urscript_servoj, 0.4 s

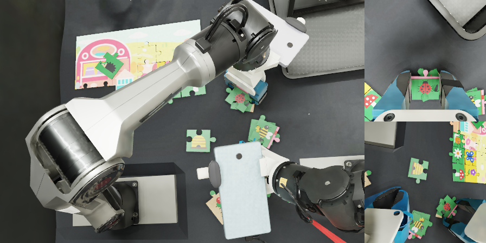R joints 101 65 -24 -43 32 174, 69 0 30, 32 48 -81, 94 -2 35, 0. L joints -53 109 -84 1 68 124, 216 -49 17, 8 -6 -99, -69 -73 -1, 46. Camera 1 0 703, 23 14 -96, -9 -98 -16
servoj([1.7676, 1.1403, -0.4232, -0.7588, 0.5615, 3.0347]) # right
rq_move(255) # right
servoj([-0.9306, 1.8978, -1.4628, 0.0102, 1.1845, 2.1717]) # left
rq_move(166) # left

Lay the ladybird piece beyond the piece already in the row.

servoj([-0.9181, 1.8407, -1.4607, 0.0086, 1.1879, 2.1740]) # left
rq_move(176) # left
